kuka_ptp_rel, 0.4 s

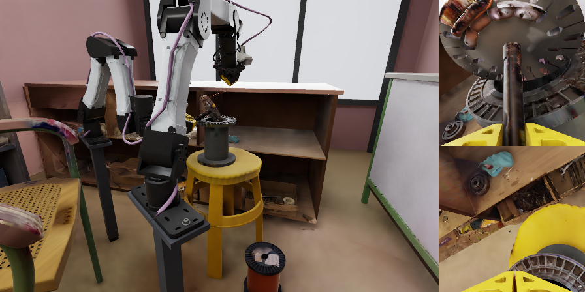R joints 31 114 113 -53 -7 29, 432 -31 295, 44 40 -80, 16 -92 -37, 0. L joints -72 126 40 85 -67 21, 267 -13 165, 100 -8 -1, -8 -92 -37, 14. Camera -163 -687 346, 60 73 -33, 77 -64 0

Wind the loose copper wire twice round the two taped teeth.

R: PTP_REL {A1 3.52, A2 6.85, A3 8.15, A4 -3.52, A5 0.42, A6 -13.19}
R: GRIP(0.0)
L: GRIP(0.0)
